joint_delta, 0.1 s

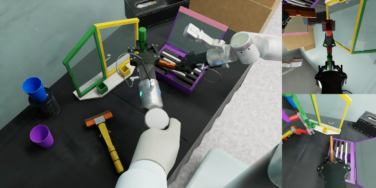R joints 14 37 -35 -120 65 50 -44, 460 -113 112, 71 22 -67, 30 -95 1, 10. L joints -90 41 125 -101 103 41 -22, 530 19 288, 72 -68 9, 69 73 0, 22. Camera 213 419 840, 33 -40 -86, -78 -63 0

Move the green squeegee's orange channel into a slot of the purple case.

R495473490514508477452490 L500500500500500500500478
